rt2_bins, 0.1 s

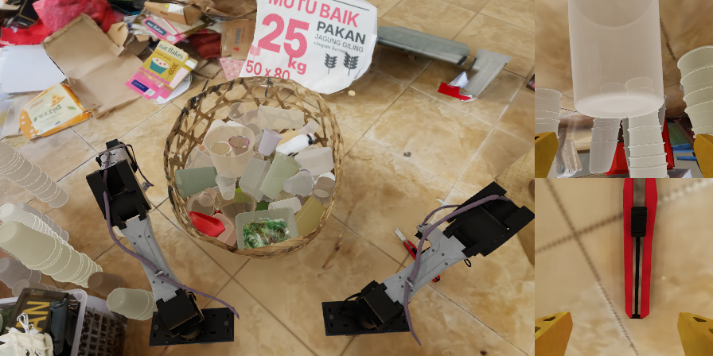R 169 -494 80, 2 6 -100, 42 -90 -5, 71. L 392 536 157, -25 59 -77, -95 -29 9, 93. Camera -144 14 1089, 54 -1 -84, -5 -100 -3

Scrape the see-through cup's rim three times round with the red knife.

0 128 128 128 128 128 128 60 127 128 127 128 128 128 0
